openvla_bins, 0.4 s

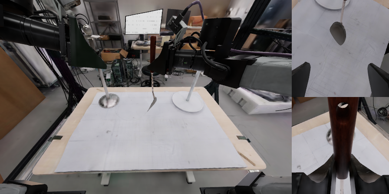R 22 -122 375, -87 -27 41, 49 -54 68, 16. L -141 -111 305, 86 2 50, 45 43 -78, 75. Camera 477, 1 -75 -66

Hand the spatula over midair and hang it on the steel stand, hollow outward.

114 146 107 128 85 90 0 155 122 120 150 169 136 216
